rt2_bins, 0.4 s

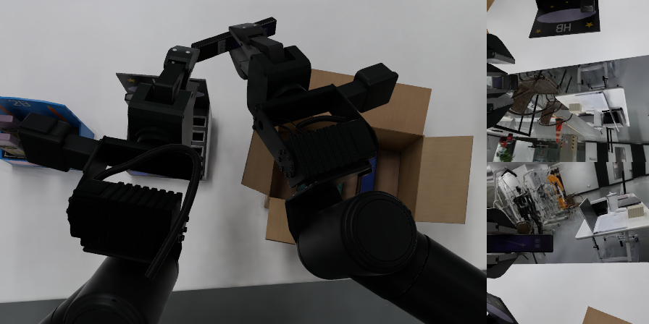R 619 25 246, 80 41 -43, -49 5 -87, 23. L 563 92 280, 85 -17 -50, 49 -9 87, 41. Camera 326 28 803, 24 -1 -97, 0 -100 0

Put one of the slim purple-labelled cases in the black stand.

0 128 129 128 129 127 127 232 129 128 128 126 127 129 153
